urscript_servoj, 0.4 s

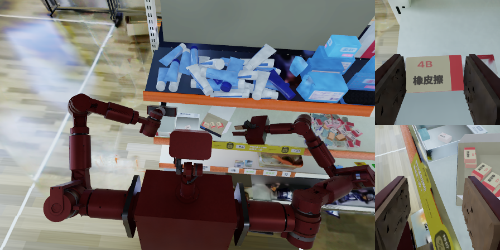R joints -26 34 60 -114 105 68 -24, 412 -216 141, 22 82 -53, 94 -32 -10, 31. L joints -45 82 35 -105 -62 60 -108, 563 151 81, 69 -1 -72, -2 -100 -1, 33. Camera -167 -1 1029, 55 2 -83, 7 -100 2
servoj([-0.4581, 0.5991, 1.0429, -1.9834, 1.8389, 1.1798, -0.4201]) # right
rq_move(150) # right
servoj([-0.7921, 1.4327, 0.6054, -1.8252, -1.0825, 1.0439, -1.8852]) # left
rq_move(141) # left

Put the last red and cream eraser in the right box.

rq_move(157) # right
servoj([-0.7402, 1.5890, 0.5491, -1.6953, -1.0039, 0.8803, -1.7066]) # left
rq_move(179) # left
